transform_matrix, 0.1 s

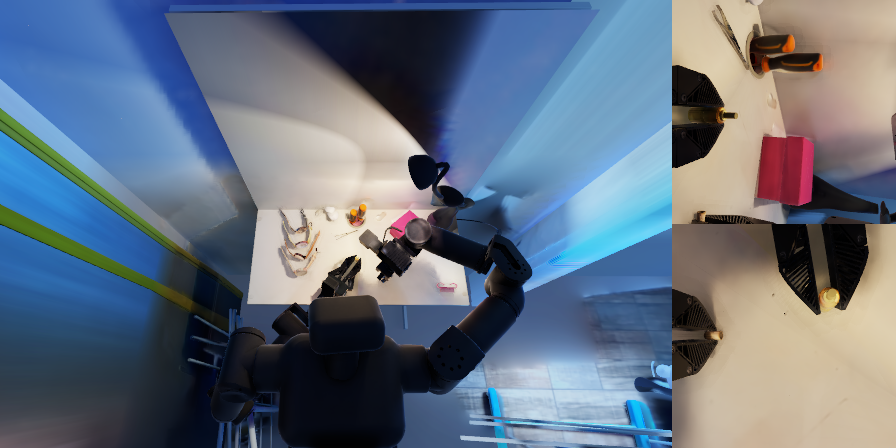R 307 -158 14, 1 0 -100, 70 -71 1, 7. L 364 -56 20, 80 -56 -23, -57 -82 0, 15. Camera -9 1 1198, 40 1 -92, 1 -100 -1
right matrix: 0.711 0.703 0.006 0.307 0.703 -0.711 -0.004 -0.158 0.001 0.007 -1.000 0.014; gripper: 0.007
left matrix: 0.185 -0.573 0.798 0.364 -0.129 -0.819 -0.559 -0.056 0.974 0.000 -0.225 0.020; gripper: 0.015

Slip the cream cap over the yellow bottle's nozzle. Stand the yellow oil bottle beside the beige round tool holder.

right matrix: 0.711 0.703 0.005 0.307 0.703 -0.711 -0.002 -0.154 0.002 0.005 -1.000 0.038; gripper: 0.000
left matrix: 0.090 -0.596 0.798 0.365 -0.238 -0.791 -0.564 -0.055 0.967 -0.139 -0.213 0.036; gripper: 0.000
